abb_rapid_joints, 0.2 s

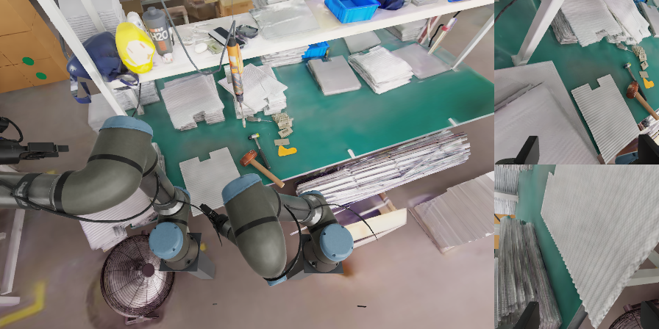R joints 20 -132 -146 50 40 123, 174 206 49, 59 65 -48, -23 -44 -87, 88. L joints 2 -91 -79 -136 62 99, 246 647 422, 50 -51 -70, -12 -84 54, 87. Camera -192 -1 1055, 52 2 -85, 1 -100 -1
T_ROB_R: MoveAbsJ [20.0,-131.8,-145.6,50.2,39.7,123.4], vmax, fine, tool0;
T_ROB_R: g_MoveTo 87.6;
T_ROB_L: MoveAbsJ [2.0,-90.8,-79.4,-136.1,62.4,99.2], vmax, fine, tool0;
T_ROB_L: g_MoveTo 87.1;

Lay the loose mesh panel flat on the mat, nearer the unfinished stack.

T_ROB_R: MoveAbsJ [21.1,-140.6,-142.9,62.0,36.3,130.8], vmax, fine, tool0;
